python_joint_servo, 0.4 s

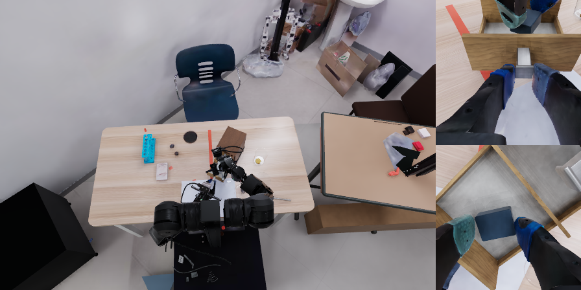R joints 32 16 -50 83 32 -26 -78, 312 -42 105, 24 12 -96, 30 -95 -4, 33. L joints 5 -20 53 74 -21 17 -25, 256 -5 90, 84 -49 -22, -50 -86 0, 14. Camera -188 -4 1346, 46 -3 -89, -7 -100 -1
right.servo_j([0.562, 0.273, -0.874, 1.442, 0.564, -0.447, -1.353])
right.gripper.move(0.033)
left.servo_j([0.088, -0.346, 0.921, 1.285, -0.361, 0.295, -0.429])
left.gripper.move(0.014)

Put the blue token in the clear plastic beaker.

right.servo_j([0.524, 0.480, -0.841, 1.713, 0.515, -0.559, -1.482])
right.gripper.move(0.000)
left.gripper.move(0.000)
